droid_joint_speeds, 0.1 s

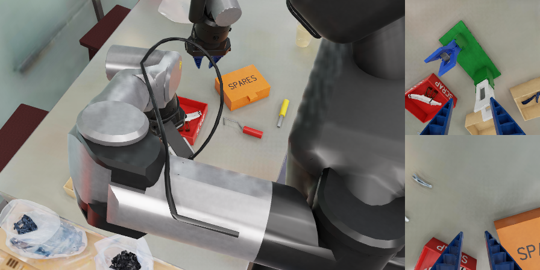R joints -43 -72 50 -99 -59 71 11, 394 -357 99, 19 -13 -97, -85 -52 -10, 28. L joints -100 33 -92 -89 -83 -64 43, 365 -20 168, -1 -7 -100, 50 87 -7, 45. Camera 85 414 937, 22 -53 -82, -92 -38 0

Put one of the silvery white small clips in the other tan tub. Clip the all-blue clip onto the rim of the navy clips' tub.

[-0.17, 0.21, 0.14, 0.32, 0.32, -0.25, -0.57, 0.72, 0.21, 0.16, 0.21, -0.32, -0.22, -0.01, 0.54, 0.55]
